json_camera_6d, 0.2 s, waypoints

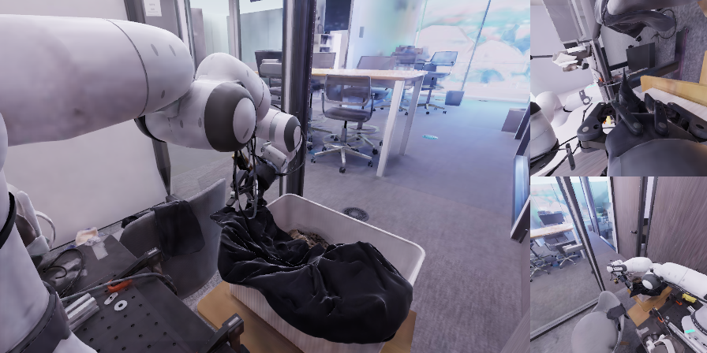R -81 96 718, -52 68 -51, 43 73 53, 61. Camera 581, -1 -90 -43
{"arm": {"position": [-0.081, 0.096, 0.718], "rotation": [-0.734, -0.060, 0.677, 0.432, 0.727, 0.533], "gripper": 0.061}}

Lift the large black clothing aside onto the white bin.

{"arm": {"position": [-0.091, 0.104, 0.708], "rotation": [-0.731, -0.071, 0.678, 0.408, 0.751, 0.519], "gripper": 0.061}}
